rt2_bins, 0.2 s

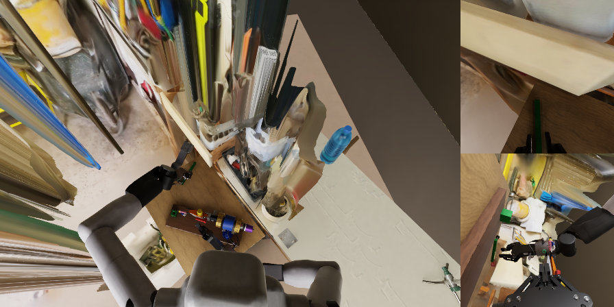R 294 151 68, 63 76 12, -31 11 94, 0. L 571 241 -9, 48 -16 -86, -40 -92 -6, 23. Camera 37 12 1202, 47 2 -88, 5 -100 1

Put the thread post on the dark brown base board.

0 128 128 128 128 128 128 255 131 127 121 128 128 129 188
